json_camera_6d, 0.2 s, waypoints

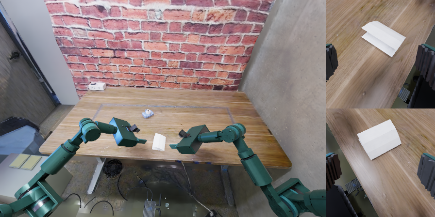R 72 172 752, -57 25 79, 61 -52 60, 80. L -124 151 777, 60 30 74, 51 57 -65, 80. Base. Camera 755, 0 -75 -66
{"right": {"position": [0.072, 0.172, 0.752], "rotation": [-0.559, -0.817, -0.145, 0.606, -0.521, 0.601], "gripper": 0.080}, "left": {"position": [-0.124, 0.151, 0.777], "rotation": [0.615, -0.764, -0.195, 0.506, 0.571, -0.646], "gripper": 0.080}, "base": [0.000, 0.000, 0.000]}

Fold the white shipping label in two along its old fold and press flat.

{"done": true}
